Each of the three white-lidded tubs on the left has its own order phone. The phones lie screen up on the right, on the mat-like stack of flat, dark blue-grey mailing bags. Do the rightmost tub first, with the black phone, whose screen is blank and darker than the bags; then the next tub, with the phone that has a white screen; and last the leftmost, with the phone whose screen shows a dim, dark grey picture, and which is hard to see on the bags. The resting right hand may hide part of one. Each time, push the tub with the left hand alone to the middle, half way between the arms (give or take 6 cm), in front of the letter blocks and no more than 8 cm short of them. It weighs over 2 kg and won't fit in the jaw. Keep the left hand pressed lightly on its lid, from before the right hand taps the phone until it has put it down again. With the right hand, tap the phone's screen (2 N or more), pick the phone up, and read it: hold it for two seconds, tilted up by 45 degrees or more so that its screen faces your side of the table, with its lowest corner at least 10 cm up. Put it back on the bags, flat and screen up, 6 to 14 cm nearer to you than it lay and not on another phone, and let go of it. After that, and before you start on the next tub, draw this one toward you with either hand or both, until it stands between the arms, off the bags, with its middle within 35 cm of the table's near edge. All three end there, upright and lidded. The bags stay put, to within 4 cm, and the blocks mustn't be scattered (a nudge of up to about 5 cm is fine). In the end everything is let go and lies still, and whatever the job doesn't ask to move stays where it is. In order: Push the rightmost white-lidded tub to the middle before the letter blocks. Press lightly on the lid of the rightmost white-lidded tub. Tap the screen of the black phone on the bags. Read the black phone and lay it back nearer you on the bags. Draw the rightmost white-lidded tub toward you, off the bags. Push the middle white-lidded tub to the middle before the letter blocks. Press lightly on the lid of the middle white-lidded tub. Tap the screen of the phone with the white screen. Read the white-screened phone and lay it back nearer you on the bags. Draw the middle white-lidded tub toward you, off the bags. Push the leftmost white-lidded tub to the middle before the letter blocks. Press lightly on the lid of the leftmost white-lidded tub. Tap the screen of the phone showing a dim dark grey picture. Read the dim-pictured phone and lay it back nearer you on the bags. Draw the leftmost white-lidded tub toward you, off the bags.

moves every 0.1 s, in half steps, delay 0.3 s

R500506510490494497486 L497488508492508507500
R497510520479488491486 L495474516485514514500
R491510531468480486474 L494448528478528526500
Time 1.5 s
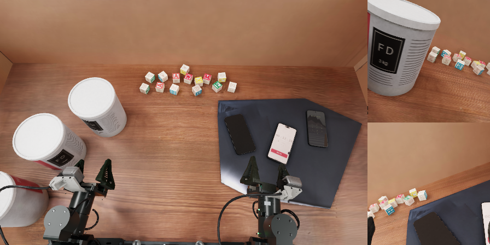C566 R565667296514502599593534486096 L437670299513511599594466491095

R483486540469472481480 L499414537480542533500
R482470544471466478471 L497412543479552537500
R482472547470464477479 L498420546478558539500
R482478547468464476470 L490426553481560541500
R483480550468464476479 L482424560486562542500
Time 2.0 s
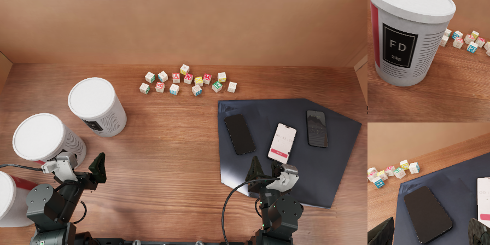C566 R565676301507531595595527484052 L431667305519538590596475491095

R486478552471464475476 L469430567489562544500
R489478554471464475485 L460440573489560544500
R488480556471462475488 L449442577492560544500
R487480560469460474500 L442452579490558543500
R488484562468460476500 L433462582489556544500
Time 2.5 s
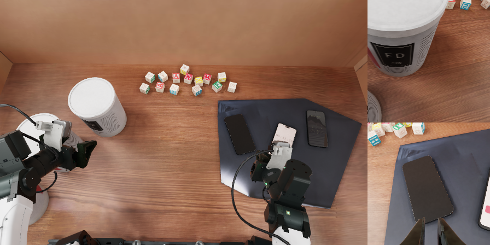C566 R564681308494562578599515495004 L426661315537568563592484464095

R492484564469462474500 L427472583486554545500
R496486558475468476500 L430480575490548540500
R500486553480472477500 L438488566493542535500
R501482538490480483500 L460490540501528526500
R501480531502486487500 L475490523507518518500
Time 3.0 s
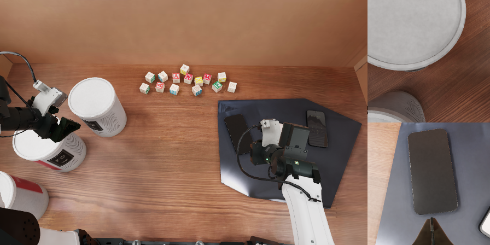C566 R562683316486584552599508514000 L415656330539586534577491437095

R500478520506492492500 L488490509506510509500
R498480519506494495500 L494490508506506505500
R497478518506494495500 L497494508
R497478518508494496500 L498494506
R498484513505496496500 L498496506
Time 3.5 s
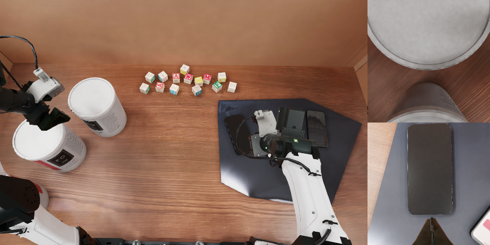C566 R563684318487588545598504520000 L410655334533590529569497428095

R500492507 L498496506
R499494504
hold
hold
hold
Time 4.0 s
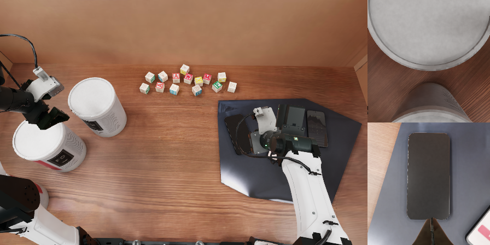C566 R562681321488587547597501523000 L409655335533590530568499427095

L500520503490500510500
L502540504480500520500
L501560506471500528500
L502570504466500535500
L495572504473498532500
L490572500478496529500
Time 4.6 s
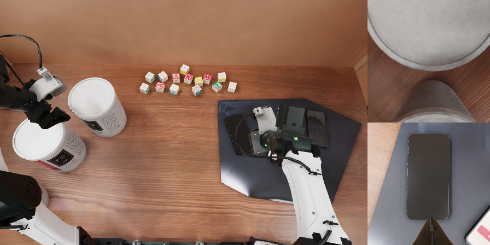C566 R562681321488587547597501523000 L410660336527593523567498426095

L491570498485494519500
L499578494486494512500
L510564497489496504500
L520546500493498500500
L525528507498502496500
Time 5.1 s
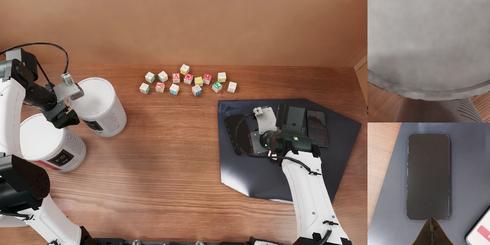C566 R562681321488587547597501523000 L410672338513598512566501425095

L530520507499504492500
L542516514502512484500
L556514525508520476500
L573512536514528468500
L585506544517534460500
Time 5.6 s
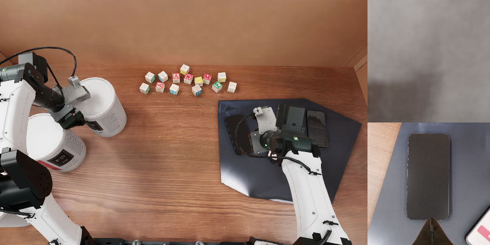C566 R562681321488587547597501523000 L412676339514598512564500424095

L599506545519542455500
L609502542519546452500
L619500535517550450500
L628496530516552449500
L640490524516552446500
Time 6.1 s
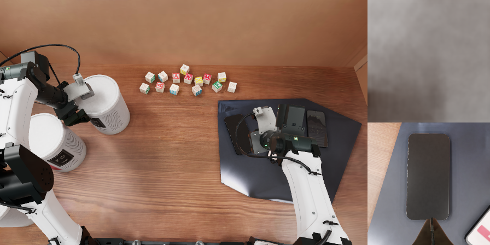C566 R562681321488587547597501523000 L418677346528595516553499415096

L651486516514554445500
L662482508511550446500
L669478503510546447500
L650476498508538453500
L645472497507530458500
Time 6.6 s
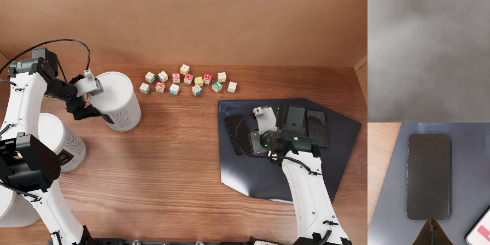C566 R562681321488587547597501523000 L431678352548586514531498405096

L641472496506524462500
L626472496507518468500
L632472492503514470500
L635472487499510472500
L625472482495508474500
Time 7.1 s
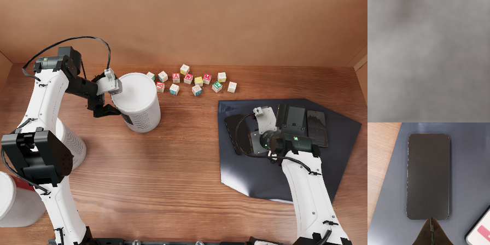C566 R562681321488587547597501523000 L449678353560579509516499401096

L625472477495506476500
L627472476495504481500
L623472473495500484500
L623472470492500487500
L568474466490498490500
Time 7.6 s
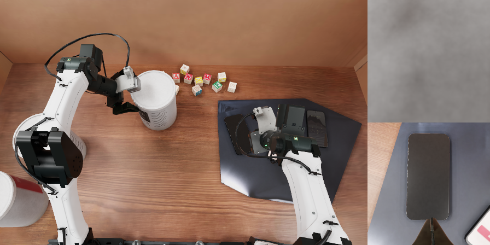C566 R562681321488587547597501523000 L465678356565575510513502401096

L514474465490498493500
L474460468492496497500
L452446471494494498500
L472402481502490497500
L494360498512488494500
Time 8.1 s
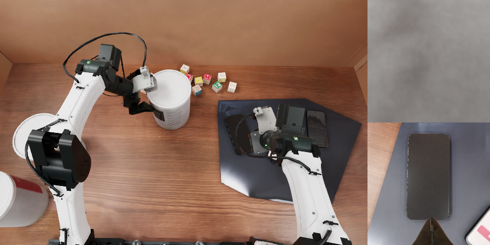C566 R562681321488587547597501523000 L474678354565576508515498401096

L530352503518482493488
L550370503516478492488
L572422497509474492475
L581462499503470492480
L563502493492468494481
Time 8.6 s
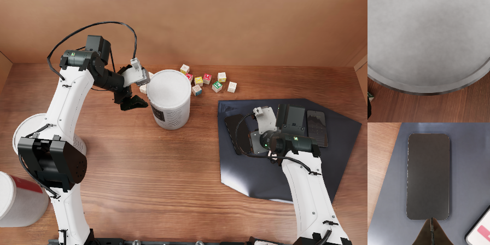C566 R562681321488587547597501523000 L473663353565575513523498403085

L543522490488468496490
L523524493490472497500
L507516488491478498500
L501504486496486499500
L498510483497490500500
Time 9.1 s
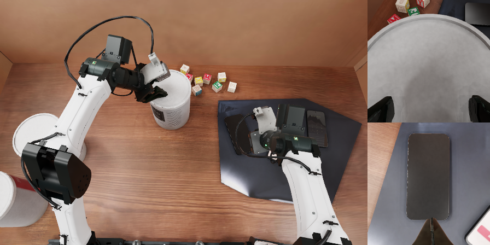C566 R562681321488587547597501523000 L488665356565572525536500407056

L498516483496494502500
L496522482495494504500
L496528482495496504500
L496534482495496504500
L496538482492498504500
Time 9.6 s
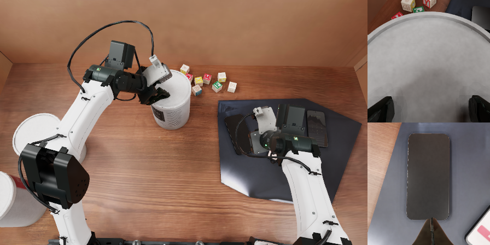C566 R562681321488587547597501523000 L488665357565570529540500409056

L496540482491498506500
L495540484491498506500
L495540484490498507500
L493540482490496507500
L493540482490496507500
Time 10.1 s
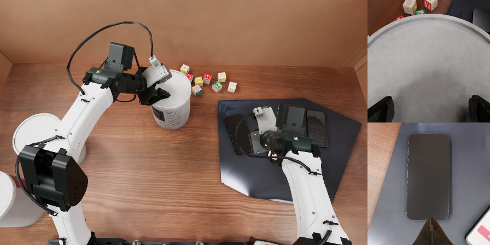C566 R562681321488587547597501523000 L488665357566569530541501409056

L493540482490496507500
L495540484490498507500
L496538482490498507500
L496538482490498507500
R495520516493498500500 L496538482490498507500
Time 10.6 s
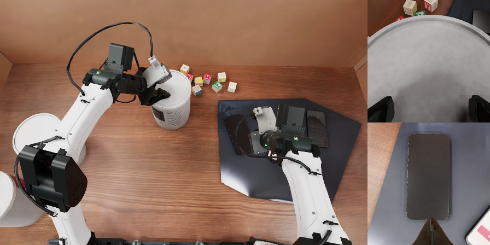C566 R562681321488587547597501523000 L488665357566568531541501409056

R491540531484498501500 L496538482490498507500
R485570549474498498500 L495538484490498507500
R484588558468498496500 L496538482490498507500
R483594565470498493500 L496538482490498507500
R486594565473500492500 L496538482490498507500
R493580542477504490500 L496538482490500507500
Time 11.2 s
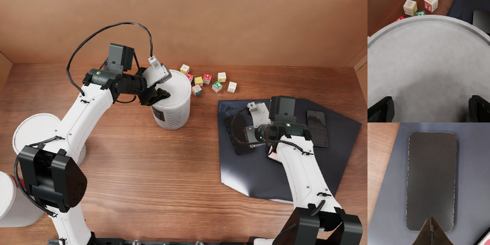C566 R559691328487593535596504526000 L488665357566568531541501409056

R500568523480506490500 L496538482490500507500
R506546505486508489500 L495538484490500507500
R509534502488508489500 L495538484490500507500
R508528499489506492500 L496538485490498507500
R506528499490506493500 L495538486490498507500
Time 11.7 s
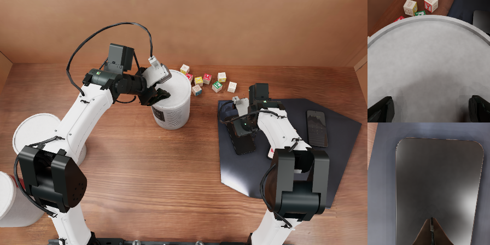C566 R557707337491598519596504527000 L488665357566568531541501409056

R507532498490504493500 L496538485490498507500
R505532494491504496500 L496538485490498507500
R506532492491504496500 L495538484490500507500
R504532488490504497500 L495538484490500507500
R505532486491502498500 L496538485490500507500
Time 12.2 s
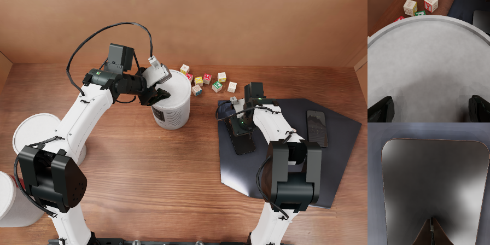C566 R557710338494599516597501525000 L488665357566568531541501409056

R505532486491502498500 L495538486490498507500
R504532485491502498500 L495538486490498507500
R504530485491502498500 L495538486490498507500
R504530485491502498500 L495538486490498507500
R504530485491502498500 L495538486490498507500
R504504485491502498500 L496538485490498507500
R504478485491502498500 L496538485490500507500
R505464484494502498540 L495538484490500507500
R506454492501502498540 L496538485490500507500
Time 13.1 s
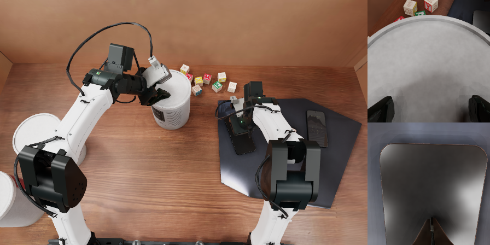C566 R557710338495599515597501524000 L488665357566568531541501409056

R506454495507502498540 L495538486490498507500
R508450493508502499540 L495538486490498507500
R508452496511502498540 L495538486490498507500
R508460493511502498526 L495538486490498507500
R507476490508502499511 L496538485490498507500
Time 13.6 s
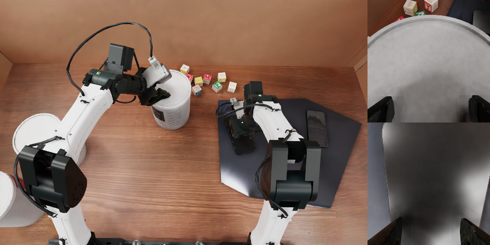C566 R557708334495600508597503524069 L488665357566568531541501409056

R508490489 L496538485490500507500
R508500493 L496538485490500507500
R506506495 L496538485490500507500
R508512493 L495538486490498507500
R507518490 L495538486491498508500
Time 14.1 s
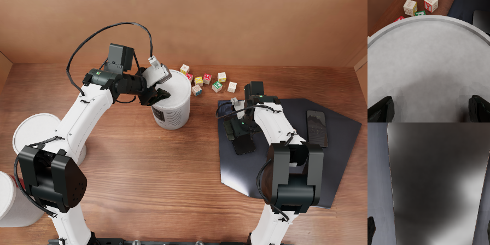C566 R557707334495599510597502524095 L488665357566568531541501409056

R507522490 L495538486490498507500
R507526488 L496538485490498507500
R507526488 L496538485490500507500
R506528485 L495538484490500507500
R508522483496502499468 L496538485490500507500
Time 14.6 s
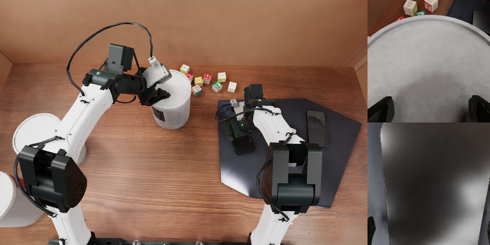C566 R557710335496599514597501524095 L488665357566568531541501409056

R506516485496502499468 L496538485490498507500
R505512486497502500485 L495538486490498507500
R505512486497502500488 L495538486490498507500
R505512486497502500488 L496538485490498507500
R505512486497502500488 L496538485490500507500
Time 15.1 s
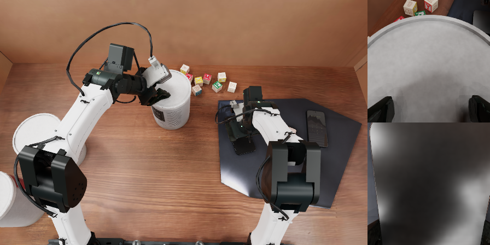C566 R558712335497599513597500524077 L488665357566568531541501409056

R505492486 L496538485490500507500
R506470485 L496538485490500507500
R506444485513504502490 L496538485490498507500
R508416486528508503490 L495538486490498507500
R508396489541510506490 L495538486490498507500
R510380503554512508490 L496538485490498507500
R509382504556514510490 L496538485490500507500
R506392495553512510490 L496538485490500507500
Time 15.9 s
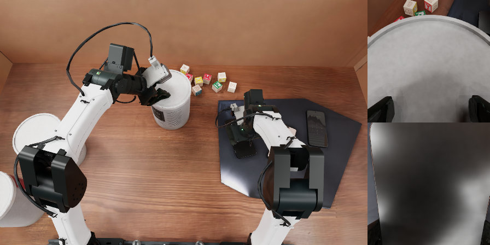C566 R558708331497598519597499523077 L488665357566568531541501409056

R503398492550512510490 L495538486490498507500
R504398491550512510490 L495538486490498507500
R506396492552512511490 L495538486490498507500
R506394492552512511490 L496538485490498507500
R506396489552512511490 L496538485490500507500
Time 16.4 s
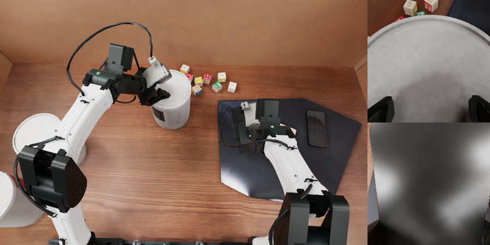C566 R560691331497586550599495514077 L488665357566568531541501409056

R506398489552512511490 L496538485490500507500
R506398489552510511490 L496538485490500507500
R507398488552510511490 L495538486490498507500
R505400486550510510490 L495538486490498507500
R506402485550510510490 L495538486490498507500
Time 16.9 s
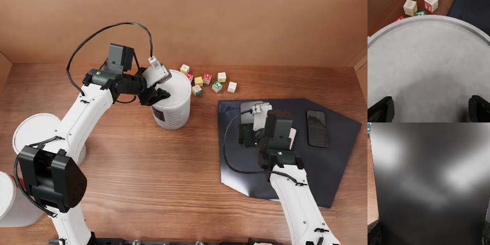C566 R561676330499566575600496505077 L488665357566568531541501409056

R504426488537508508490 L495538486490498507500
R506450489521504506490 L496538485490498507500
R505466494512504504490 L496538485490498507500
R505468494512502501490 L496538485490500507500
R505468494512502501490 L495538484490500507500
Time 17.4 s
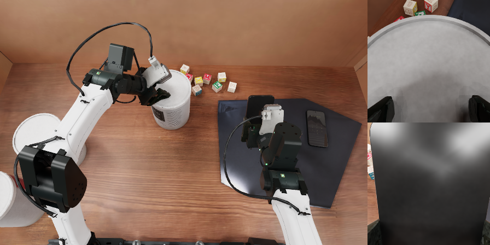C566 R561665329500547588600500500077 L488665357566568531541501409056

R505468494512502501490 L496538485490500507500
R504470495512502501490 L495538486490498507500
R501480498507500500490 L495538486490498507500
R500492500 L495538486490498507500
L495538486490498507500
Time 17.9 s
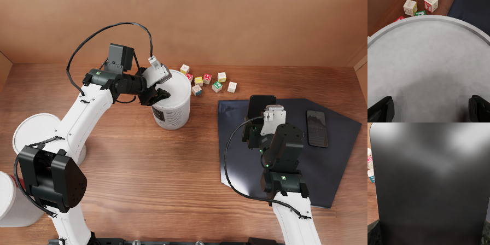C566 R562662329501544590600500498077 L488665357566568531541501409056

L496538485490498507500
L496538485490500507500
L496538485490500507500
L496538485490500507500
L495538486490498507500
L495538486490498507500
L495538486490498507500
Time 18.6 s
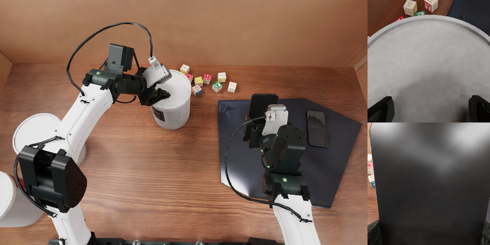C566 R562661328501543590600501499077 L488665357566568531541501409056

L495538486490498507500
L496538485490498507500
L496538485490500507500
L496538485490500507500
L496536485490500507500
L495536486490498507500
L495538486491498508500
L495538486491498508500
L496538485490500507500
L495538484490500507500
L496538485490500507500
L496538485490498507500
L495538486490498507500
R497520490491498498490 L495538486490498507500
R495540484482496497490 L496538485490500507500
R491560476473494492490 L496538485490500507500
R489566472468492489490 L496538485490498507500
R489574472464490488490 L495538486490498507500
R488576473462488487490 L495538486490498507500
R487570475462486487490 L496538485490500507500
R487562478462486487490 L496538485490500507500
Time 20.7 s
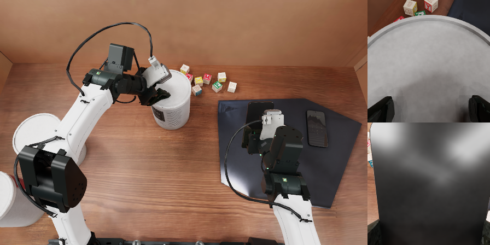C566 R561671323500558581600499501077 L488665357566568531541501409056

R488554483465484486490 L496538485490498507500
R487548488467484487490 L495538486490498507500
R488550486467484487490 L495538486490498507500
R489552482466484489490 L496538485490500507500
R489554482466484489490 L496538485490500507500
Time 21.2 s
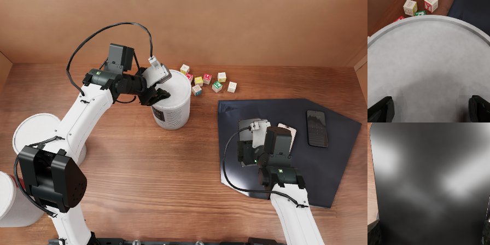C566 R559686316496579561599497510077 L488665357566568531541501409056

R489556482466484489490 L495536486490498507500
R490562483463484492490 L495538486490498507500
R492570481460486493490 L495538486491498508500
R494566488463486492490 L496538485490498507500
R495560494466488495490 L496538485490500507500
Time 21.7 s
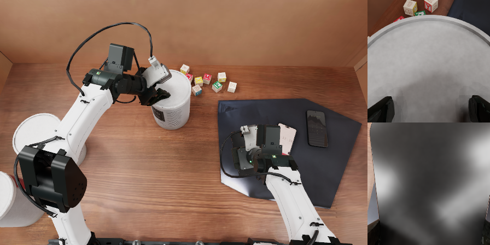C566 R557699310495593537598498519077 L488665357566568531541501409056

R497542500475490493490 L495538484490500507500
R497532500481490495490 L496538485490500507500
R497520498486492495490 L496538485490498507500
R497516498488492496490 L495538486490498507500
R496512495491492496519 L495538486490498507500
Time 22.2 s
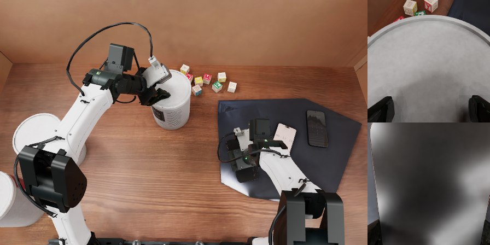C566 R557710309494598517597502523077 L488665357566568531541501409056

R496510495491494496519 L496538485490500507500
R498508493494494495512 L496538485490500507500
R497510490491494496500 L495538486490498507500
R495514486491494496500 L495538486490498507500
R497514488491494496500 L495538486490498507500
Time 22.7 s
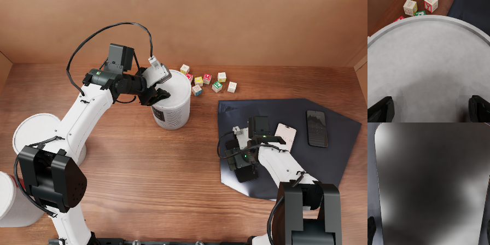C566 R557711310494599516597502524094 L488665357566568531541501409056

R498500489497496498500 L496538485490498507500
R500482493504498498500 L496538485490500507500
R500454497517498498500 L496538485490500507500
R501430498527498498500 L495536486490498507500
R499414494532500497500 L495538486490498507500
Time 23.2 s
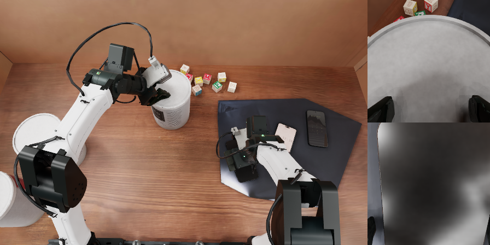C566 R556712309495599513596502526094 L488665357566568531541501409056

R500418490531500499500 L495538486490498507500
R499452484518500499500 L496538485490500507500
R500482483506500499500 L496538485490500507500
R500506480 L495538486490498507500
R500510480 L495538486490498507500
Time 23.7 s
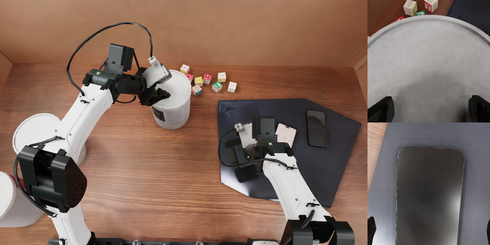C566 R556696312496594534596494526094 L488665357566568531541501409056

R499508482 L495538486490498507500
R499508482 L495538486490498507500
R500504487 L495538486490498507500
R499498494 L496538485490498507500
R500496497 L496538485490500507500
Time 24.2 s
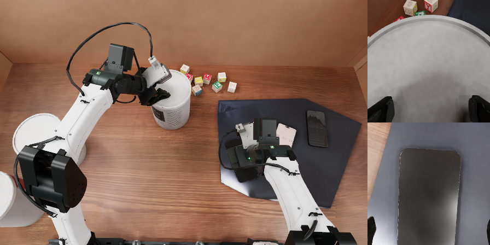C566 R556697310496594533596495526094 L488665357566568531541501409056

L496538485490500507500
L496538485490500507500
L495538486490498507500
L495538486490498507500
R497478508506488502500 L495538486490498507500
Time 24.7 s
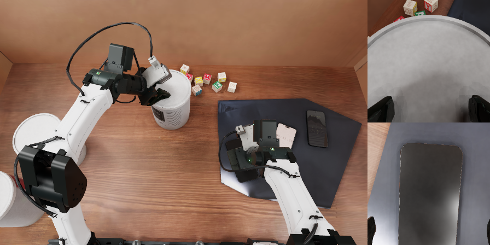C566 R556696309496594533596495526094 L488665357566568531541501409056

R492454517509476504500 L496538485490500507500
R480422543517460508500 L496538485490500507500
R468394576526446512500 L495536486490498507500
R449386604532438517500 L491516488494498505508
R432402609530432517500 L488496493495500504508
R416430614524428518500 L470478497502508504518
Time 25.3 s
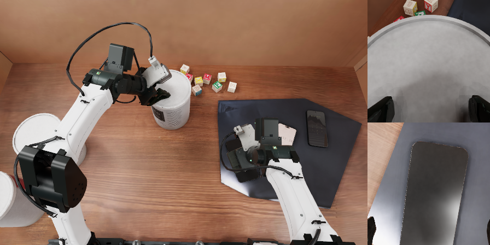C566 R554688312490593535591494541094 L488665357566568531541501409056

R405444616522428517500 L452458507515518504514
R392456616524426518500 L433462519528530506515
R389466614524426518500 L419468524538542506510
R389484604524426518500 L423496519540552507513
R391498598525426519500 L431518515542558507509
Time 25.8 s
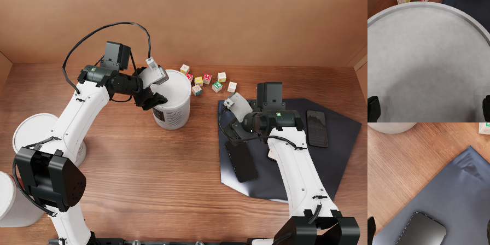C566 R540672335467585541567491573094 L482663354565572526536502407081

R398518578525428519500 L463546512535546504505
R403532565525428519500 L487564510528534499500
R420538542521436519500 L506568499515522496500
R435538529520444517500 L510572490504514495500
R458522516515462514500 L509544492502508494500
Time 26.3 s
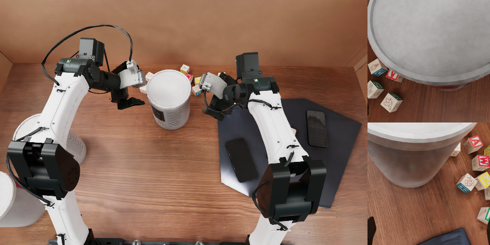C566 R521674354444576532531483594094 L468669358566571524511522403094

R473508512510476513500 L508522493499504494500
R482498511507486510500 L508506493498504493500
R484498511503490510500 L506500495499504494500
R487502510501494508500 L505500496500502493500
R489504512501494508500 L505500496499502494500
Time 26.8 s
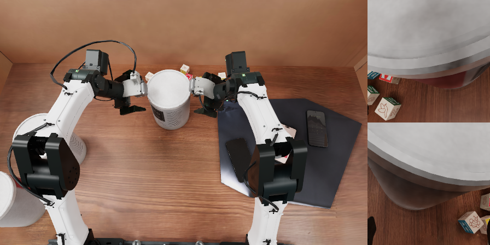C566 R514678356434571524511477597094 L468678358566571522506524403094

R491508508500496507500 L506502495499502494500
R495506506 L505500496
R498500503
R499494504
R502496504
